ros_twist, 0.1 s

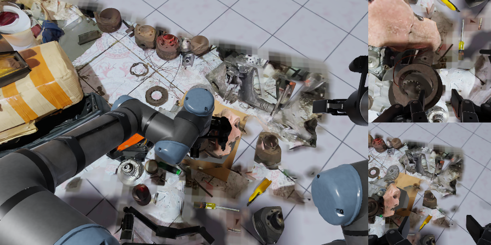R 373 -362 666, 44 -2 -90, 1 -100 3, 87. L 379 -38 338, 1 0 -100, -100 0 -1, 45. Camera 11 -25 1280, 43 3 -90, 8 -100 1

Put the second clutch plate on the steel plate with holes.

right_twist: {linear: {x: 0.000, y: 0.000, z: 0.000}, angular: {x: 0.00, y: 0.00, z: 0.00}}
right_gripper: {position: 0.087}
left_twist: {linear: {x: -0.001, y: -0.001, z: -0.011}, angular: {x: 0.00, y: 0.00, z: 0.00}}
left_gripper: {position: 0.044}
